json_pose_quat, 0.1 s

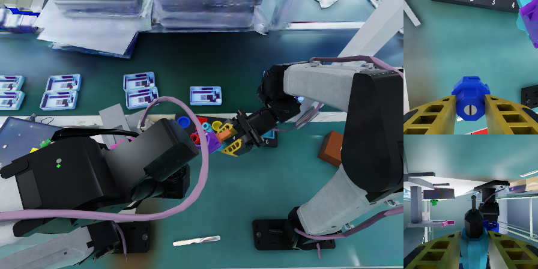R 207 -56 116, -36 82 -43, -92 -40 1, 26. L 120 57 164, 25 -25 -93, -9 -97 24, 27. Camera 22 2 590, 41 -1 -91, -2 -100 0
{"right": {"position": [0.207, -0.056, 0.116], "rotation": [0.289, -0.707, 0.465, 0.447], "gripper": 0.026}, "left": {"position": [0.120, 0.057, 0.164], "rotation": [0.124, 0.983, -0.028, 0.133], "gripper": 0.027}}

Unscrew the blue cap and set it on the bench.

{"right": {"position": [0.207, -0.057, 0.116], "gripper": 0.005}, "left": {"position": [0.117, 0.063, 0.125], "rotation": [0.070, 0.991, 0.002, 0.115], "gripper": 0.000}}
